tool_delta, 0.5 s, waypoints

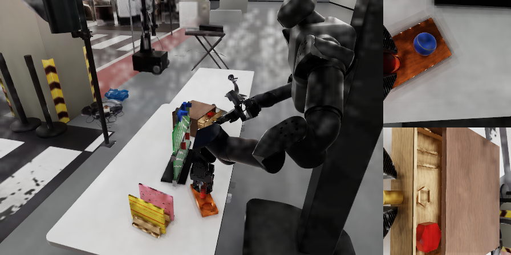R 139 718 1317, -68 58 44, 54 0 84, 33. L 46 736 781, 6 95 30, 97 1 -24, 23. Camera 797, 0 50 87, 100 0 0

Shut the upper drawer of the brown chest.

R526503532499501500499 L500499505499500501477
